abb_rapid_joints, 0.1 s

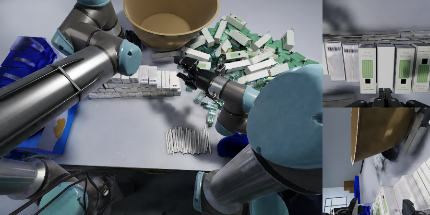R joints 76 -76 144 -217 -31 -117, 497 -48 236, 63 73 -27, -18 -20 -96, 68. L joints 61 -88 106 -122 -83 -29, 557 185 240, 26 1 -96, -2 100 0, 4. Camera 76 1 750, 42 3 -91, 3 -100 -2
T_ROB_R: MoveAbsJ [76.3,-75.6,143.5,-217.5,-31.0,-116.6], vmax, fine, tool0;
T_ROB_R: g_MoveTo 67.7;
T_ROB_L: MoveAbsJ [61.3,-88.0,106.4,-121.6,-82.7,-28.9], vmax, fine, tool0;
T_ROB_L: g_MoveTo 3.7;

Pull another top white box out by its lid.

T_ROB_R: g_MoveTo 68.4;
T_ROB_L: MoveAbsJ [60.8,-92.8,108.5,-118.8,-82.6,-29.5], vmax, fine, tool0;
T_ROB_L: g_MoveTo 0.0;
